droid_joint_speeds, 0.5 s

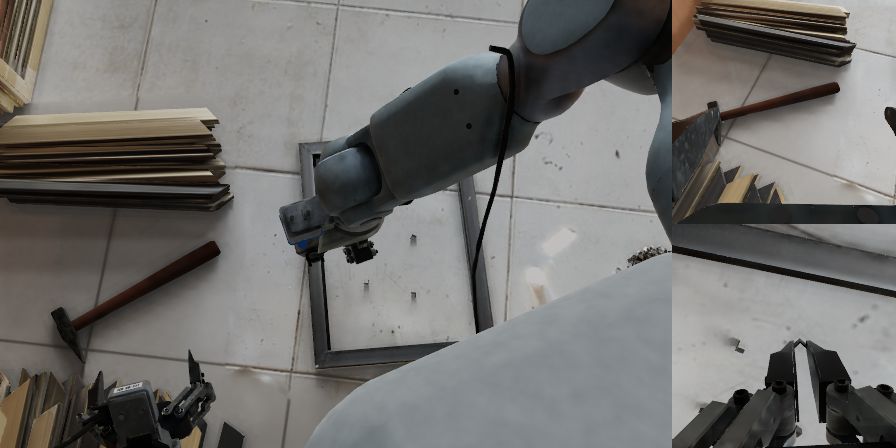R joints 7 77 -106 72 64 -35 -9, 378 -87 35, 1 0 -100, 100 -7 1, 9. L joints 114 -75 -30 -122 -9 15 0, 299 209 235, 80 -13 -58, -16 -99 0, 101. Camera 94 57 1204, 27 -11 -96, -39 -92 0

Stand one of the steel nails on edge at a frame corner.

[-0.01, 0.38, -0.17, 0.29, -0.28, -0.08, 0.07, 0.98, 0.00, 0.00, 0.00, 0.00, 0.00, 0.00, 0.00, 0.00]
